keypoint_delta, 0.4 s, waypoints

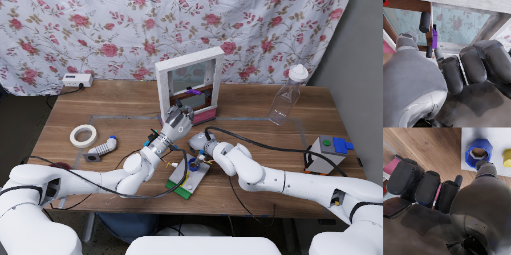R 33 874 493, -1 100 3, 26 3 -96, 34, tips -41 -145 233, -37 -188 235, -13 -144 135, 8 -147 132, 29 -154 129. L -27 747 621, -15 25 96, 65 -70 29, 40, tips -62 141 225, -62 191 226, -25 147 126, -5 153 128, 13 161 121. Camera 968, 1 81 59, 100 -2 0

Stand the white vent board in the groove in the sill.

R500557498496500531506500464t493514502i493480502m500500500 L500500500503496502497503499t500501500i500500500
